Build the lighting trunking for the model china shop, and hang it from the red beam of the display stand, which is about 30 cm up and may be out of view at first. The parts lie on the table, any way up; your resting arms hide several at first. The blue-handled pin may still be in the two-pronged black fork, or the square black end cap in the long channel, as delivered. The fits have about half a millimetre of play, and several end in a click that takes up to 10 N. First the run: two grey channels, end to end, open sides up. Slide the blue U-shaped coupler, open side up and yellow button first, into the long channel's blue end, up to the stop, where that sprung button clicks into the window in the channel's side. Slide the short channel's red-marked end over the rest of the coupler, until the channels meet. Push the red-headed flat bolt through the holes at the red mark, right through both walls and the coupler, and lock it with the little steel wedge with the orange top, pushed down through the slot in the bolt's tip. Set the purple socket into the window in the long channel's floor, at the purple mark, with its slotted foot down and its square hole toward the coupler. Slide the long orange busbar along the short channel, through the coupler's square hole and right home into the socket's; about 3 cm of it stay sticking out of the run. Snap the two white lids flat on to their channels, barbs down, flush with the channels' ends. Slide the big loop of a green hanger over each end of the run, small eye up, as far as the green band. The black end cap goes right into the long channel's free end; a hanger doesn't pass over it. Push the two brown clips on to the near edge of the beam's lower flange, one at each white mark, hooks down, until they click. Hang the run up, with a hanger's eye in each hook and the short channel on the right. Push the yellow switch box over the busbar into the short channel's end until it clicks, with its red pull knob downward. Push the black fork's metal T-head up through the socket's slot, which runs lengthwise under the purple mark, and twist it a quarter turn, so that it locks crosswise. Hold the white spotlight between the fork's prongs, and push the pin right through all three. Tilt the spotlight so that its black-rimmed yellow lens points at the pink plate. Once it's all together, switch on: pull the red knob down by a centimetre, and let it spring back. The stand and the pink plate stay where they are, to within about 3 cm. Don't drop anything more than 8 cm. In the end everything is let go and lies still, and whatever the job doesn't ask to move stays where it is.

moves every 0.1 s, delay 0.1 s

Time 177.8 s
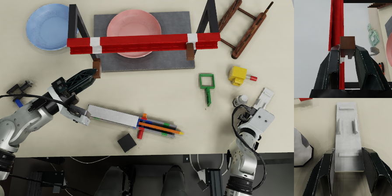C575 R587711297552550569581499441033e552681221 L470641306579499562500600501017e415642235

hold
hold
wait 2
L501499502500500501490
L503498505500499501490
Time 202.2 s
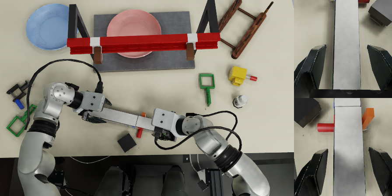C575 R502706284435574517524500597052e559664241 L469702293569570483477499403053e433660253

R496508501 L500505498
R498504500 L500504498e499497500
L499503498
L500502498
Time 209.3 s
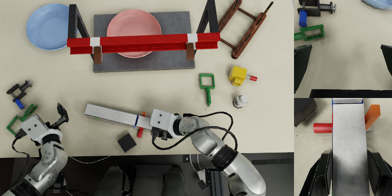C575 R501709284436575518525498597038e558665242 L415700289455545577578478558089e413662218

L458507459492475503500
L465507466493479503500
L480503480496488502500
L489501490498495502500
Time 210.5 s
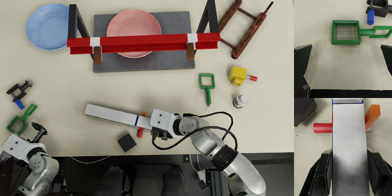C575 R501709284436575518525498597038e558665242 L401703276435549557560488579089e413660213

hold
L493507507
L486514513
L483518514
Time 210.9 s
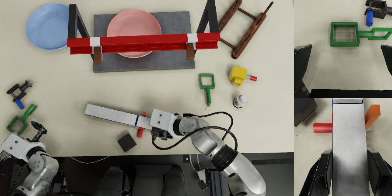C575 R501709284436575518525498597038e558665242 L399704279435548559561486578089e413661214

L484520509
L487515507
L489514505
L494509503
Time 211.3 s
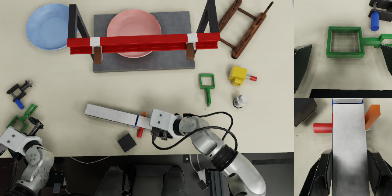C575 R501709284436575518525498597038e558665242 L395709283435548558561487578089e414664216

L498506501
L500503500
L501503500
L501502501
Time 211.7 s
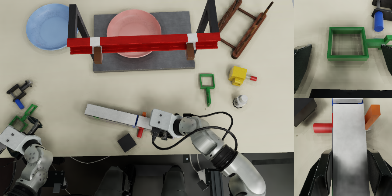C575 R501709284436575518525498597038e558665242 L394709283435549558561488579089e414665216

L501502501
L501502500
hold
hold
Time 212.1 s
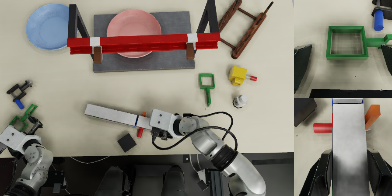C575 R501709284436575518525498597038e558665242 L394710283435549558560488579089e415665216

L500501500500500500460
L500500500501500500460
L500500500501500501460
L500499500501500501460
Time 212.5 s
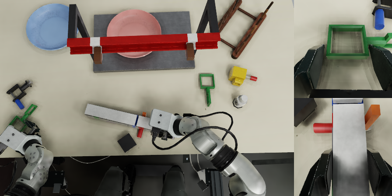C575 R501709284436575518525498597038e558665242 L394710283435550558560487579050e415665216

L499499500500500501460
L499499500500500501460
L499499500500500500460
hold
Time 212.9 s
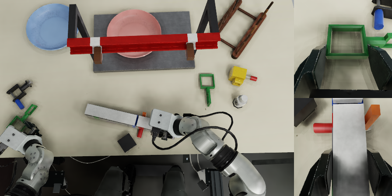C575 R501709284436575518525498597038e558665242 L394710283435549558560488579050e415665216

hold
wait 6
R499496500 L501494500
R499492500 L501487500
R498488500 L503480501501502498490
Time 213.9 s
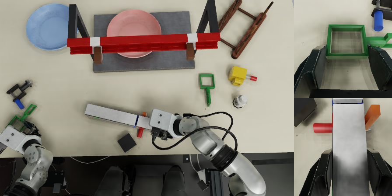C575 R502708284437576518525498597038e558664242 L394708283435549558561488578050e414663216

R495485500 L505478503502503495490
R490480502500498503490 L513475508505508487490
R487477504501497504490 L521472513508512480490
R481471508501496505490 L527473518512516473490e500497477
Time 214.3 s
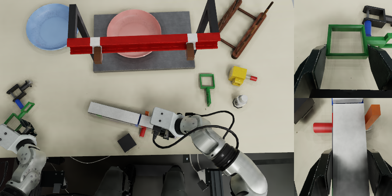C575 R503706285440578518528499596038e557662244 L397700284446554564565479573050e413659213

R476466510502495505490 L531475522515519468490e511534472
R470463513501494505490 L529475522516520467490
R470464514501494505490 L524474520514521471490
R472468512501494504490 L525480516513522471490
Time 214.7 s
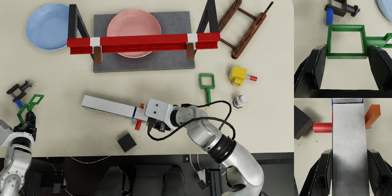C575 R498697290440578518526498597038e554659249 L409693292485555582563441551050e417668210

R476473509500495504490 L525487512511523470490
R481481504500495504490 L526492509510523470490
R485486501501496504490 L529493509510523469490
R488489499501496504490 L531496510511523469490
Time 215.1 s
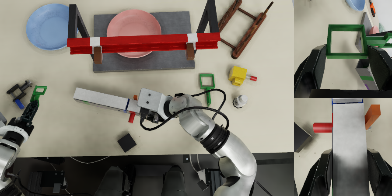C575 R496693293441579516526500597038e550656253 L418687297525540588545415526050e423677220

R487488499502495505490 L531496512511523468490
R486487499503495505490 L531499513511522469490
R486487498503495505490 L530503512509521471490e495474536
R489489499502496504490 L532514506505516478490
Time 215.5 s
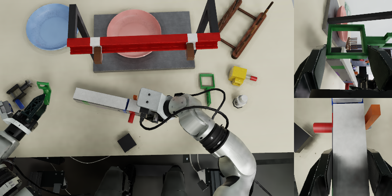C575 R494692293439578515524500597038e550656254 L428683302557509582513401502050e422673230

R492492499502497503490 L532520500502512485490
R496496500 L522513498502507492490
L512504501501504497490
L506499502
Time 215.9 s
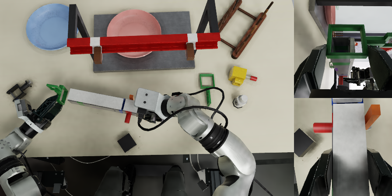C575 R492690293437576515522499598038e549655254 L435688302565501576500400501050e423671235

L504497502
L504497502
L504497502
L503497502
L502498501
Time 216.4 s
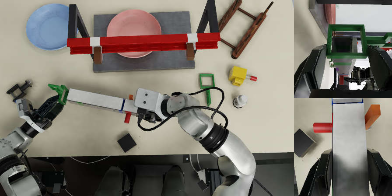C575 R492690293437576515522499598038e549655254 L436688302566501575501400501050e423671236

L501498501
hold
hold
hold
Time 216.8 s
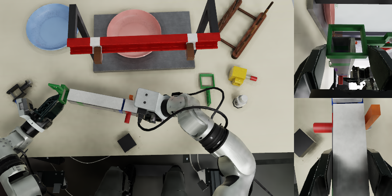C575 R492690293437576515522499598038e549655254 L436688302566500575500400500050e424671236

hold
L506503500500501498490
L511505500500501496490
L509504500500501497490
L503502500
L498501499
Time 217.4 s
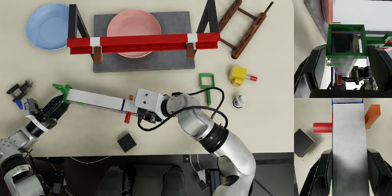C575 R492690293437576515522499598038e549655254 L439689302567497574496400500050e425672236

L498502499
L499501499
L498502499
L499502500
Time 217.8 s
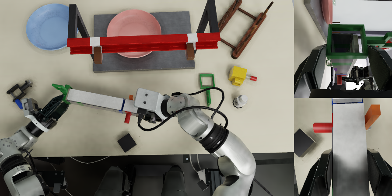C575 R492690293437576515522499598038e549655254 L439689302567498575497400500050e424672236

hold
hold
hold
hold
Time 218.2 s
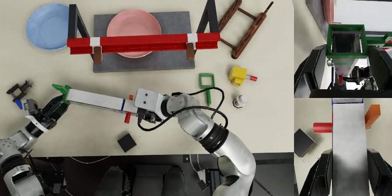C575 R492690293437576515522499598038e549655254 L439689302567498575497400500050e424672236

L500500500
L500501499
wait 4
L501501499
L503500499
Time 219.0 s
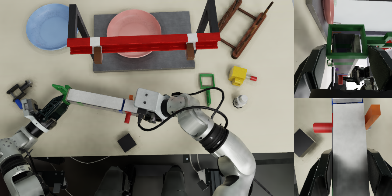C575 R492690293437576515522499598038e549655254 L439689302567498575497400500050e425673236

L504500499
L505498500
L505497500
L506497500
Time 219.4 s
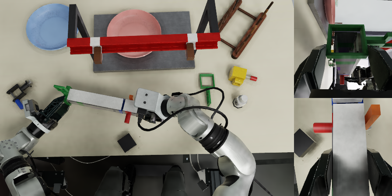C575 R492690293437576515522499598038e549655254 L439690302566499575498400500050e425674234

L506497499
L507498499
L509499498
L510499498
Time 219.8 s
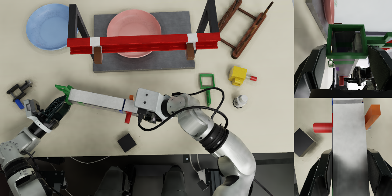C575 R492690293437576515522499598038e549655254 L441689302566498575498400500050e426676233

L508499498
L508498498
L508498498
L508498498
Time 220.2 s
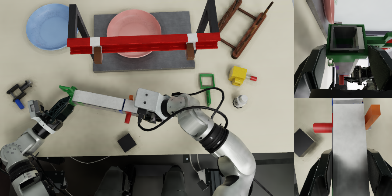C575 R492690293437576515522499598038e549655254 L444690301566499575498400500050e428679232

L508498499
L509498499
L508498498
L508498498
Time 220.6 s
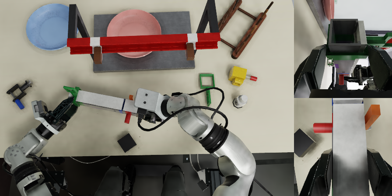C575 R492690293437576515522499598038e549655254 L447690301566499575498400500050e430681231

L508498498
L508498499
L507498499
L507498498
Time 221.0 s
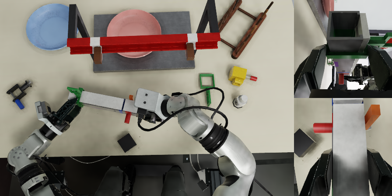C575 R492690293437576515522499598038e549655254 L449689300567499575498400500050e432683230

L504498498
L502498499
hold
hold
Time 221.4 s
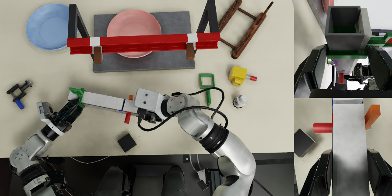C575 R492690293437576515521499598038e549655254 L450689300567499575498400500050e433683229

L501499500500500499534
L501499500500500499534
L501499500500500499529
L501500500500500500509
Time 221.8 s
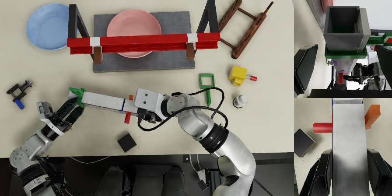C575 R492690293437576515521499598038e549655254 L450689300566498575497400500082e433683229

hold
hold
hold
R504500496499504501490 L496501494
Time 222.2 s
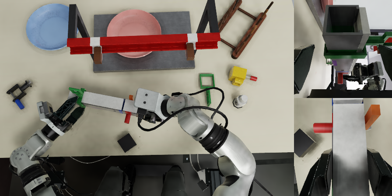C575 R492690293437576515521499598038e550656253 L450689300567498575497400500083e433683228

R508500493499508502490 L491501489
R514499491499513503490 L490497485502501502500
R516498491500515502490 L493492483505502504500
R519497492501515502490 L501485480510504511500
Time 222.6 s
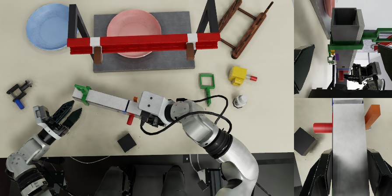C575 R496691290438575523534500594038e553659250 L447689296566499575499400499083e431684225

R519497492501514502490 L507480478514505516500
R513497496501509501490 L516472475520507524500
R506497498501504500490 L522469473524509529500
L527476473527509533500
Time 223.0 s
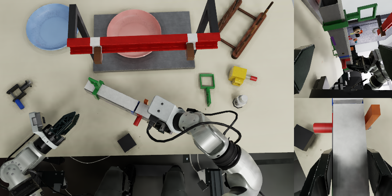C575 R501690288440574531545499589038e555662246 L452681286573500569521405478083e431684218

L528485474528509534500e496497473
L528499475528509534500e498497469
R501502499 L529507476528510534500
L529520477528509534500
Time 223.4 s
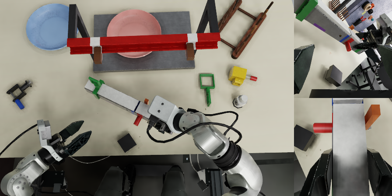C575 R501690288441574531545499589038e556662246 L461680277579508561549432446083e431684207

L528531477529509534500
L527541477528509534500
Re503495500 L527547478528510533500
Re504495500 L524543481523509529500
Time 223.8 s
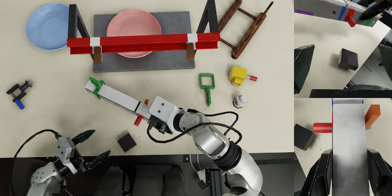C575 R501690288441574532546499589038e556662246 L469692269579518559561474425083e435683196

L521538483519508524500
R498500500 L513523489511505515500
L506512494505503507500
L502506497500501503500
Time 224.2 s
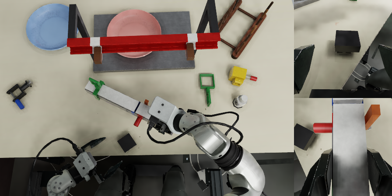C575 R501690288441574531545499589038e556661246 L474701265579524557559499419083e439683192

L501505497
L501504497
L500504498
L500502499
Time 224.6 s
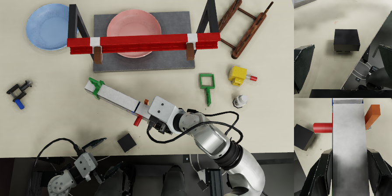C575 R501690288441574531545499589038e556660246 L474701265579524556558500419083e439683192

L500502499
hold
hold
hold
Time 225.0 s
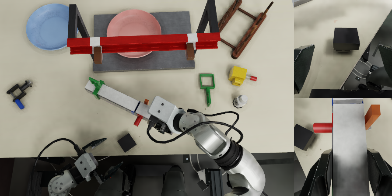C575 R501690288441574531545499589038e556660246 L474702265579525556558500419083e439684193

hold
L513505508
L525509517
L529512520
L526514516
L519512512
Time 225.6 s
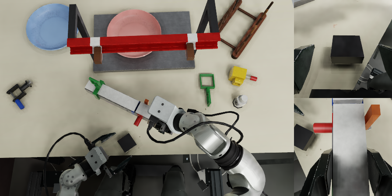C575 R501690288441574531545499589038e556660246 L483704271579524557559499419083e442687197

L516509509
L509505506
L505502503
L502500501
